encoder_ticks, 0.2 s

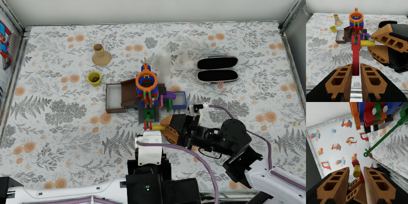R joints 35 70 19 46 -36 101, 223 -31 204, 32 94 -7, -26 2 -97, 29. L joints -85 94 81 -72 -51 -84, 158 12 203, 76 3 -65, 4 -100 0, 13. Camera 5 -2 845, 42 0 -91, -1 -100 -1
2444,2842,2266,2574,1636,3201,29,1084,3123,2972,1232,1471,1097,13

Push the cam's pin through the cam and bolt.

2452,2839,2265,2566,1644,3199,18,1084,3123,2972,1232,1471,1097,0
